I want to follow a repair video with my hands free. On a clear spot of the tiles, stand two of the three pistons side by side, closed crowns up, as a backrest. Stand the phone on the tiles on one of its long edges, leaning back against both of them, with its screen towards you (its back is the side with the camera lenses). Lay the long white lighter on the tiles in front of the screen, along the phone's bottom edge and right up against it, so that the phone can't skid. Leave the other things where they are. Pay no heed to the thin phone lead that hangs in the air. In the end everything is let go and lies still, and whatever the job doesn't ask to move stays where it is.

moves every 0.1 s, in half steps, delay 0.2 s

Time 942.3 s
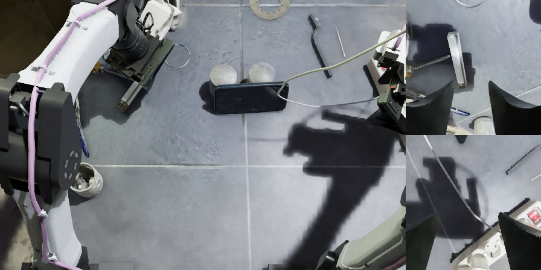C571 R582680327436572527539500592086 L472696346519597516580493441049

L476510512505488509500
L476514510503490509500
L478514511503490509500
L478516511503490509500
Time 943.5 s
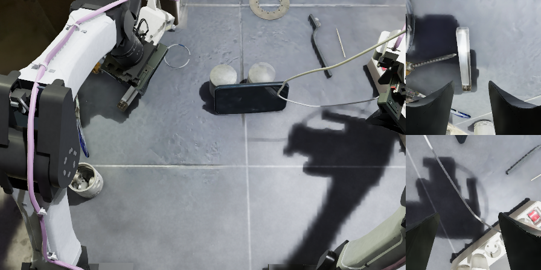C571 R582680327436572527539500592086 L469701346515598516584496446049

L493502507
L497500506
L501496506
L501494506
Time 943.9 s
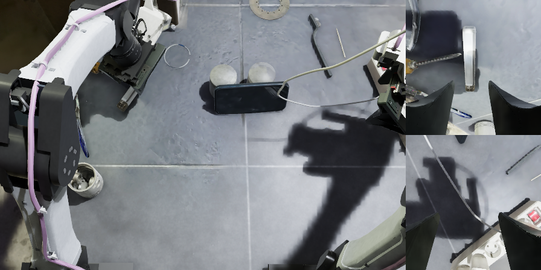C571 R582680327436572527539500592086 L467702347512598517586499449049

L503494507
L503494505
L501494504
L503494507
L503494505
L501496504
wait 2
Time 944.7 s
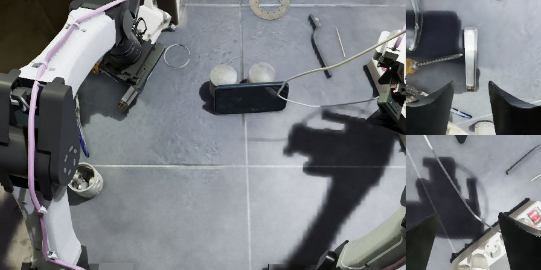C571 R582680327436572527539500592086 L467702347511598517586499449049

L500512502
L500524502
L498534500
L496532489
L493534481493502503500
